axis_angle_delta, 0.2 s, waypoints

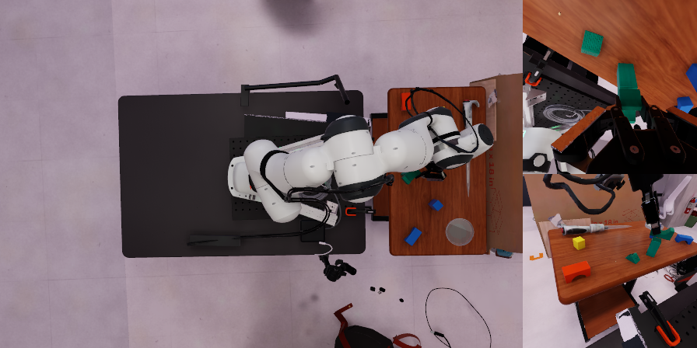R 484 30 94, -38 -36 -85, 69 -72 0, 30. Camera 9 69 2018, -3 -3 -100, 100 2 -3

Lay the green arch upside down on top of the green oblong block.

position: 0.1 0.0 -0.4; rotation: 0.75 0.01 0.66 0.2; gripper: 0.0
